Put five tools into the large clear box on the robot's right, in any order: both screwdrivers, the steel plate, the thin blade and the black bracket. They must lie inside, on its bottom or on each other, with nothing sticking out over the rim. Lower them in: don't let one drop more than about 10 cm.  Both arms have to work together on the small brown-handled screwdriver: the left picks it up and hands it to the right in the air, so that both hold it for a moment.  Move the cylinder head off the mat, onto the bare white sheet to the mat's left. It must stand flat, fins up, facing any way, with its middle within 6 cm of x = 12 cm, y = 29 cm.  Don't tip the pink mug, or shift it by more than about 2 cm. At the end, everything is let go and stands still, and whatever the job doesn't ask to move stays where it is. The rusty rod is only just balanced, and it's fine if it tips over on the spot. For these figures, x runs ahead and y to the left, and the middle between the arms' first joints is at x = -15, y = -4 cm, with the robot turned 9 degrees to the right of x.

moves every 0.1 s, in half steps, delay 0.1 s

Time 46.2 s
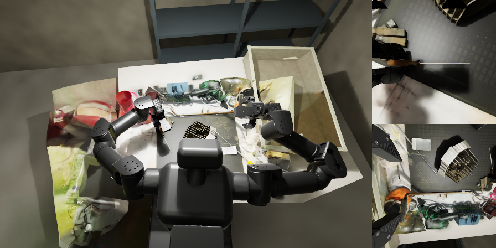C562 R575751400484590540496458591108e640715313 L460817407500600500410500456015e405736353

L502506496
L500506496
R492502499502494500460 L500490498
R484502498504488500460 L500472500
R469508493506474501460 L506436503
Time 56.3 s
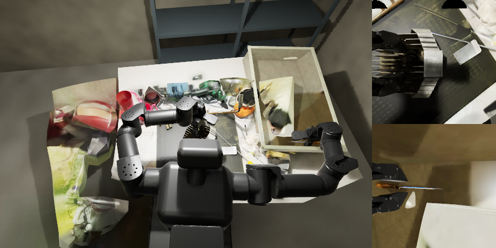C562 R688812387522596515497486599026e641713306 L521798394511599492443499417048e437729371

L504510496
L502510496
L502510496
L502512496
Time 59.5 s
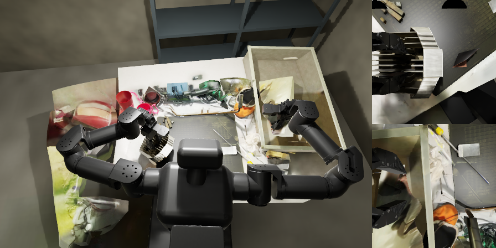C562 R621770399500598519507481598063e642699301 L455788371510599491444498417044e381714329

R363480488510494517500e499504508 L387492462
R363496482506492517500e500526520 L393494465
R368514470501492512500 L397496467
R375542463495492510500 L418506475
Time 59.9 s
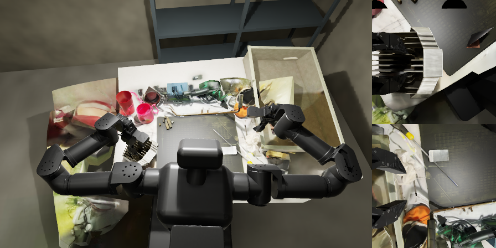C562 R594769395488597523507477597063e642703304 L432787362510599491444499417044e375708305

R386562456491492507500 L436518481e501472456
R405588446483492504500e471608547 L467536490e501480488
R420602439480492500500e465602543 L482550496
R432612439476494499500 L498546500
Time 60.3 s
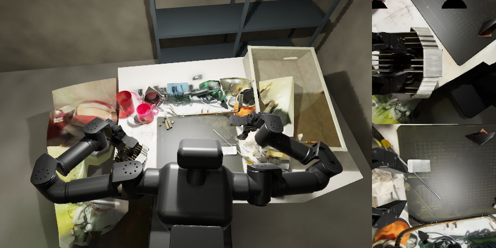C562 R574782387485598516503484599063e638721314 L421793359510599492444499417044e375704297

R440608439476494497500 L504540496
R460592458482496496500 L504526500
R469580467486496499500 L504518502
R486568480492498499500 L502506502
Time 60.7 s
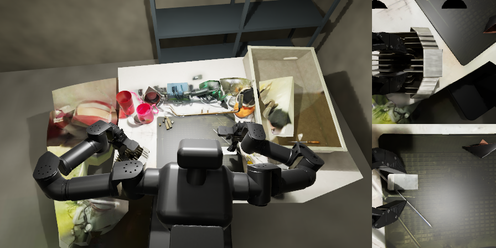C562 R563802376486599502500498600063e632734319 L421800359510599492444499417044e375705299

R495566485 L504502502
R501548490 L504502502500500500514
R503532492 L504502502500500500506
R502512500 L504502502
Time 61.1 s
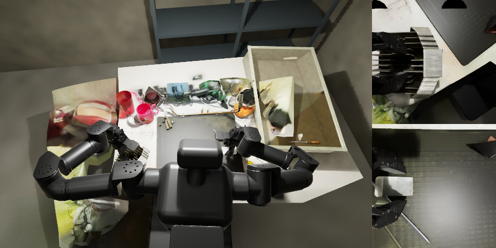C562 R562813374486599499499500600063e630738318 L421801359510599492444498417047e375706299

R502504500
L502486502
L502472502
L502438502
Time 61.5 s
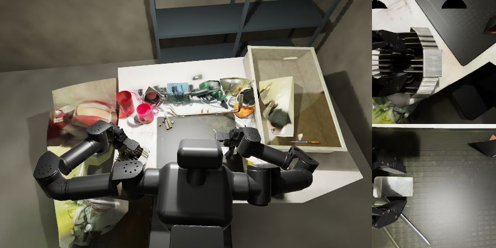C562 R562814374486599499499501600063e630739318 L421799359510599491445498417049e375705299

L502414500
L501414506
L501424506
L500448504e501482488
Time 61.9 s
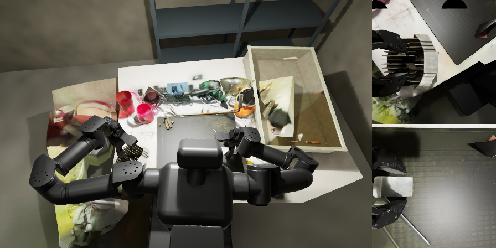C562 R562814374486599499499501600063e630739318 L421784359510599491445498417049e375703295

L500466504e501482492
L500486498
L500496498
hold
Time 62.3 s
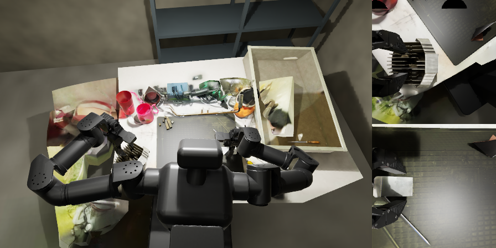C562 R562814374486599499499501600063e630739318 L421778359510599492444499417049e375701294

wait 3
R504508498500502502500
R506516497502504502500
R507520495
R503518494
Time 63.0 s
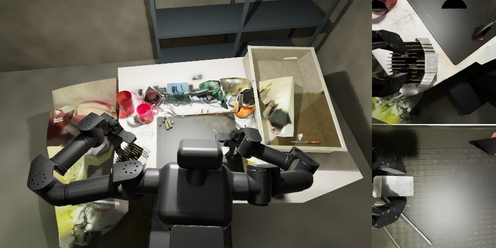C562 R563816374486599501500499600063e630739316 L421778359510599492444499417049e375701294

R500512498
R498508498
R498506500
R498506500
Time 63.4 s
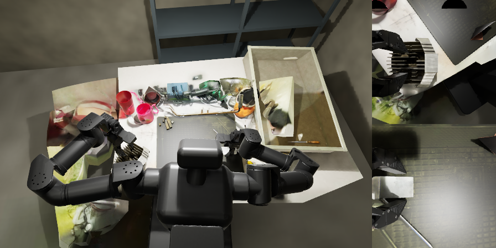C562 R563818373486599501501500600064e630740316 L421778359510599492444499417049e375701294

R500504498498500500492
R500504498498500500492
R500502498500500500484
R500502498500500500487
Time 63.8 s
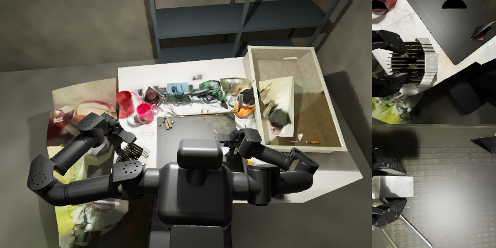C562 R563818374486599500500500600059e630740316 L421778359510599492444499417049e375701294

R500502496500500500463
R502502496500500500467
R502502496500502500472
R502504496498502500472
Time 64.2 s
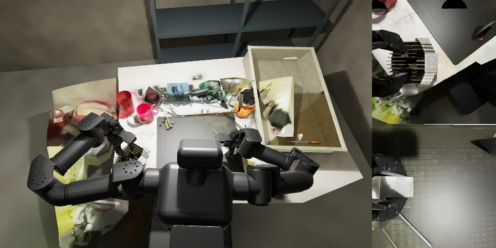C562 R563817374485599500500499600049e630739316 L421778359510599492444499417049e375701294

R502504496498500500472
R502504496
R502504496
R502504496
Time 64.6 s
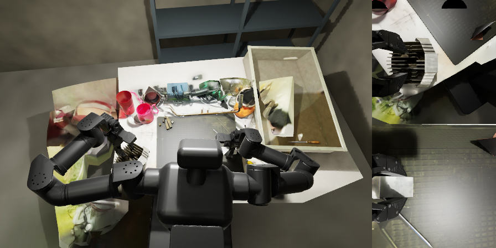C562 R563817373485599500500500600049e630739315 L421778359510599492444499417049e375701294

R502504496
R502504496
R500486498
R498468498500502502490
R500432500
R506410501
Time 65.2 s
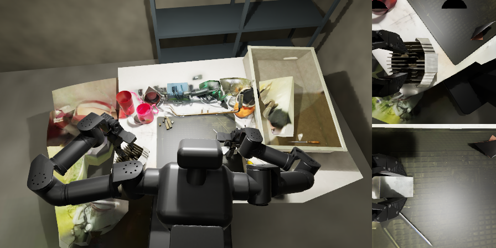C562 R563813372484599499501501600049e631737316 L421778359510599492444499417049e375701294

R519386510504502500490
R531372515
R544368523504504498490
R548370525504506498490
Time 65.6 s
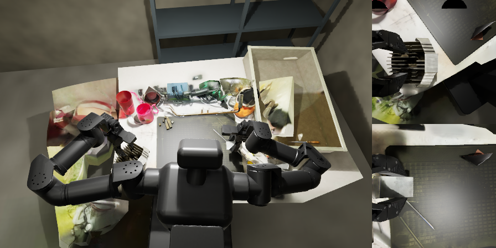C562 R567791373484599499501501600049e635727316 L421778359510599492444499417049e375701294

R570384527504506496490
R589396532507506493490
R613428536505506486490
R623454537506506485490
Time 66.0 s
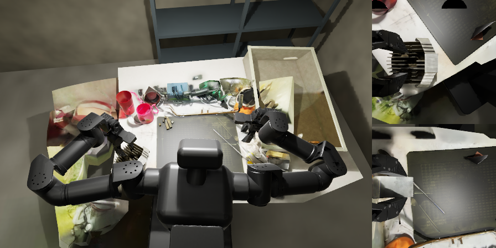C562 R582770377488599501504499600049e640713311 L421778359510599492444499417049e375701294

R633482532504508484490
R637494533502508482490
R636502528500508482490
R632504526502508482490
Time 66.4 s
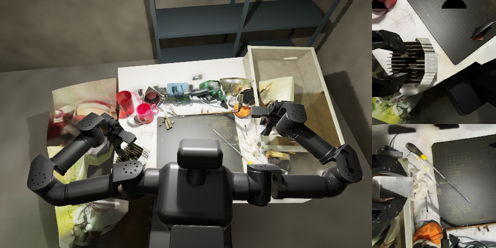C562 R608766385499600504507496600049e642700302 L421778359510599492444499417049e375701294

R636502528502508482490
R634502528502508482490
R632506528502508482490
R632504528502506484490
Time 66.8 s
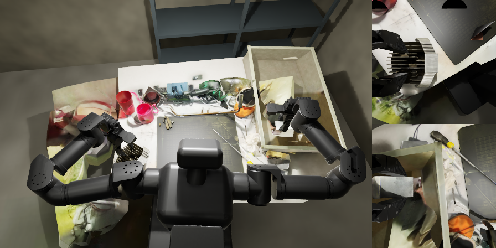C562 R636766391513599507511492599049e642697301 L421778359510599492444499417049e375701294

R630510528501506486490
R630514528504508484490
R620536525503508488490
R614552524505506492490
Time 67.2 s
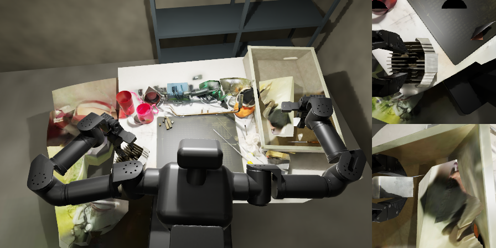C562 R663768397525597508513488598049e642702303 L421778359510599492444499417049e375701294

R595572516506504497490
R581582511506504499490
R564596503506504503490e490564519
R550604501508504505490e486568519
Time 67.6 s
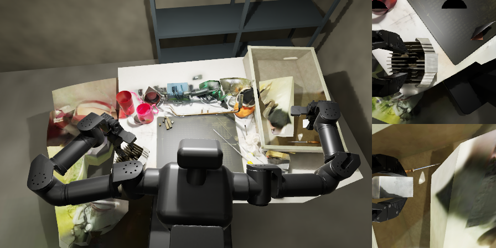C562 R682782401528595512515483597049e641712308 L421778359510599492444499417049e375701294

R537608496507504507490
R529604495505502509490
R521586494503502506490
R514568497505502507490
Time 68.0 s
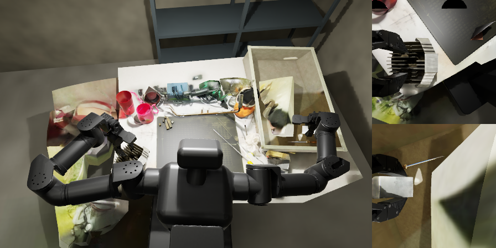C562 R689803401525596516517479596049e638723311 L421778359510599492444499417049e375701294

R508542503506500505520
R506526501502502502520
R502510504502502500518
R500502504500500500508
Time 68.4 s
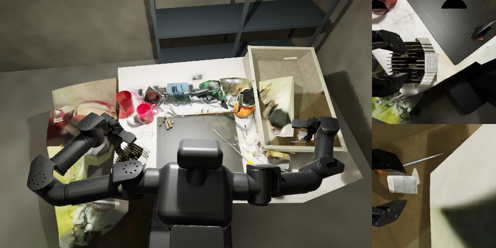C562 R691811400523596518518478596064e636727314 L421778359510599492444499417049e375701294

hold
hold
hold
hold
